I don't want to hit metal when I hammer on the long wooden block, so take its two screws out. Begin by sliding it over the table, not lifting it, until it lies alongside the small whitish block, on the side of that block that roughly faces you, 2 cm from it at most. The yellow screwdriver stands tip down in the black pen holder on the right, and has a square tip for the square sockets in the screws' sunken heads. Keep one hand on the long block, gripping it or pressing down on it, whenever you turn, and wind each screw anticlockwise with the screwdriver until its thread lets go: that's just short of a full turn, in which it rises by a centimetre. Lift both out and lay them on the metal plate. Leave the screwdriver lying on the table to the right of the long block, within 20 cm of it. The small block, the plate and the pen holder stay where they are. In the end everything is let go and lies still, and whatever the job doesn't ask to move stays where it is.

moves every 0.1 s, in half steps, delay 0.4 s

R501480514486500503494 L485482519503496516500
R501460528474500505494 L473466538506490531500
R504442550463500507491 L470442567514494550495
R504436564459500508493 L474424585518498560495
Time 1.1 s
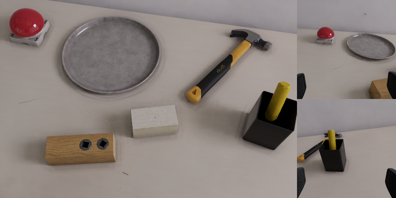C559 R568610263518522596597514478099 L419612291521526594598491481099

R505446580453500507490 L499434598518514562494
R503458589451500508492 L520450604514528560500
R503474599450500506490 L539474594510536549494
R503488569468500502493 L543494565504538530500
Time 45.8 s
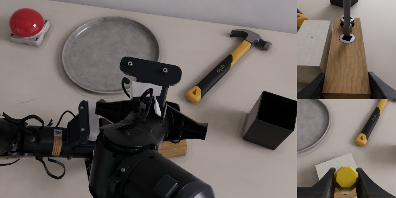C559 R505612314519571568596499473024 L490649309586549515517499401048

R500518500
R500520500
R500522500
R498524500
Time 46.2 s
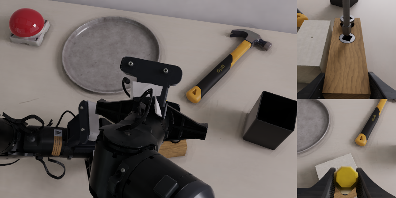C559 R505613314520571568596499473024 L490649309586549515517499401048

R498526500
R498524500
R498522500
R498518500
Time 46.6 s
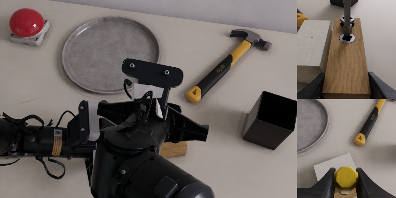C559 R506613314520571568596499472024 L490649309586549515517499401048

R498516500
R498516500
R498516500
R498514500
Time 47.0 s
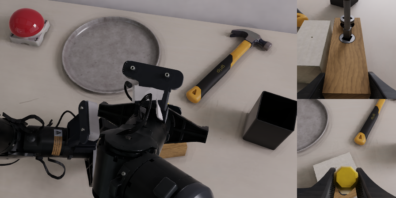C559 R506614314520571568596499472024 L490649309586549515517499401048

R500510500
R500506500
hold
hold
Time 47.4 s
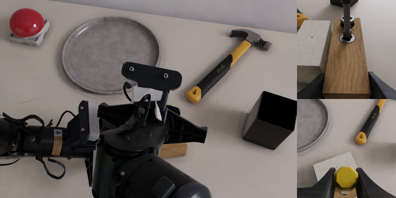C559 R505616314520571568596499473024 L490649309586549515517499401048

hold
R498502500500484500490
R494500501502470500490
R492500500500440500490
R492500502500420500490
R490498500500406500490
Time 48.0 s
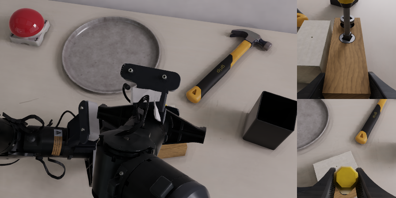C559 R505616314519571568597498475024 L490649309586549515517499401048

R491502496498416500490
R494498499502434500490
R497504494498448500490
R495504495498456500490
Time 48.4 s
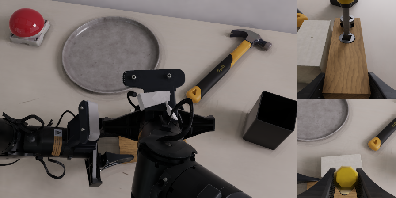C559 R504616314491571570599499514024 L490649309586549515517499401048

R495502497500466502490
R497506494498462500490
R495502495500460502490
R490500492500436502490
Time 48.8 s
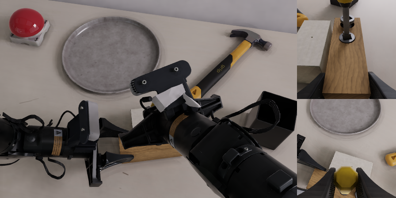C559 R503616314466572561587500549024 L490649309586549515517499401048

R488500492498416502490
R486498491500402502490
R486498489500396502490
R487498486501412504490
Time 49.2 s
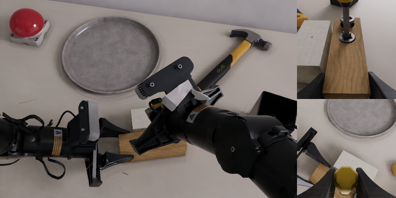C559 R503616314454571553576501565024 L490649309586549515517499401048

R491500487501430504490
R492492491501462504490
R491484496500484502490
R491472498500502502490
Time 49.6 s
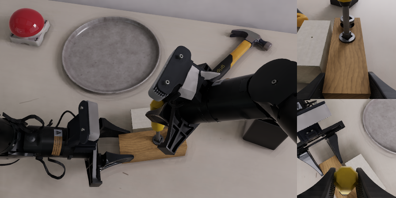C559 R502615313432571518528503596024 L490649309586549515517499401048

R492458500500512502490
R492452502501516504490
R494448501503516504490
R496458503503534504490
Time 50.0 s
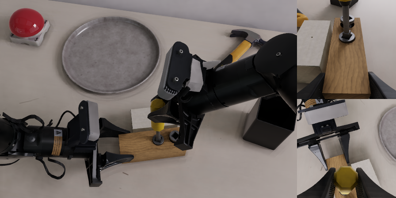C559 R502615313431572511519503598024 L490649309586549515517499401048

R499468506505552503490
R504476511505578503490
R509478515505596505490
R513478516505598503490
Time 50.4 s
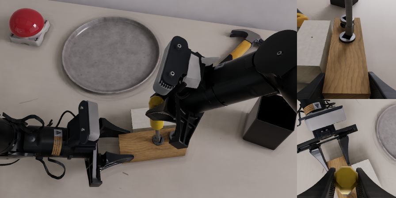C559 R501611312434573519532504595024 L490649309586549515517499401048

R509474517507576507490
R511476514507564505490
R509472515509556506490
R508476511507560507490
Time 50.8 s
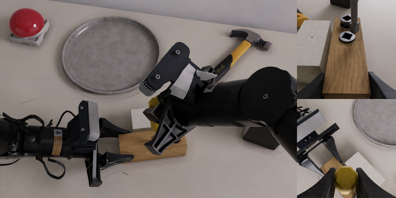C559 R502612312450575544568502573024 L490649309586549515517499401048

R507470513509556506490
R508472511509568506490
R508474511507556505490
R512478512507574505490
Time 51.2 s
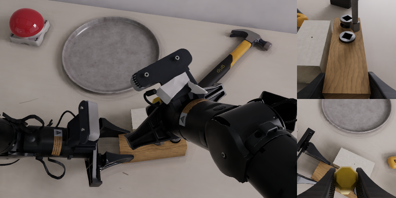C559 R504612313471575559589499546024 L490649309586549515517499401048

R514482511507588503490
R518484509505588503490
R519484504505576503490
R514494499504544501490
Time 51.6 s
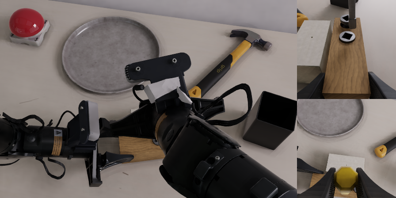C559 R504610314496573569600498508024 L490649309586549515517499401048

R507502497502522500490
R501506496502506500490
R500506498
hold
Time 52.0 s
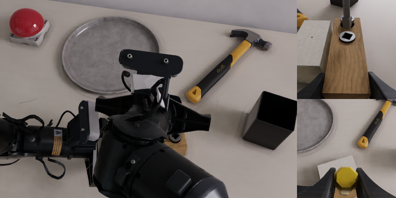C559 R505610315519572567596499473024 L490649309586549515517499401048

hold
hold
hold
hold
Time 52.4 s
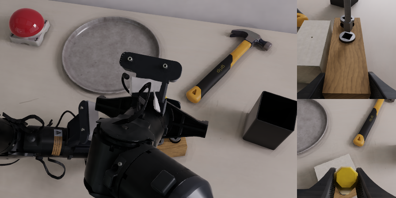C559 R506611314522571567596498471024 L490649309586549515517499401048

R498502500
R498508498
R498510498
R498510500
R498508500
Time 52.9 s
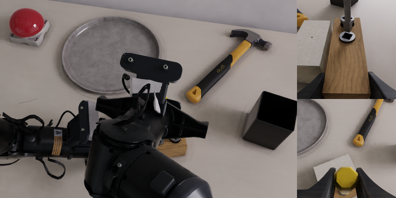C559 R506611314522571567596498470024 L490649309586549515517499401048

R498506500
R498506500
R498506500
R498506500
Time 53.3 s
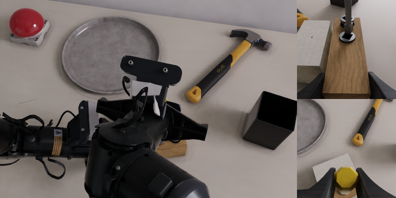C559 R506613314523571567595498470024 L490649309586549515517499401048

R498506500
R498508500
R498510500
R500514500
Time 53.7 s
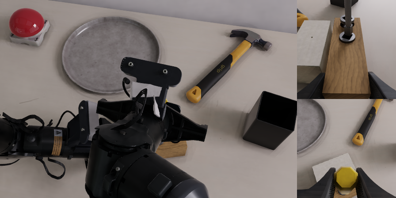C559 R506613314523571567595498470024 L490649309586549515517499401048

R500516500
R502512500
R500508500
R500504500
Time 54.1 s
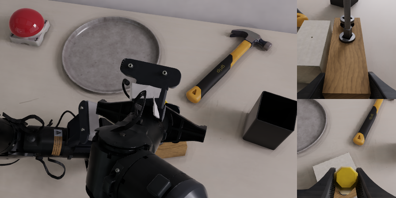C559 R505614314522571567595499470024 L490649309586549515517499401048

R500504500
R500504500
R500504500
R500504498
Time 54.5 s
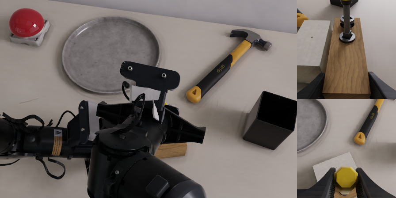C559 R505615314522570568596498471024 L490649309586549515517499401048

R500504498
R500504500
R502504500
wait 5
R498502498500484500490
R494502499502470500490
R492502500502440500490
R490500502500420500490
R490500502500406500490
R489504496498412498490
R490500500502430500490
R495504495500446498490
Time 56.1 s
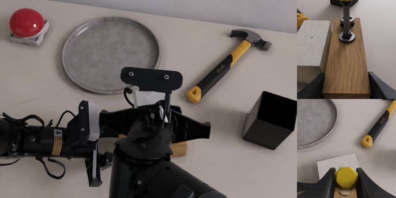C559 R504615314498570571600499504024 L490649309586549515517499401048

R495504495500456500490
R495502497500466500490
R497508494498462498490
R495504495500458500490
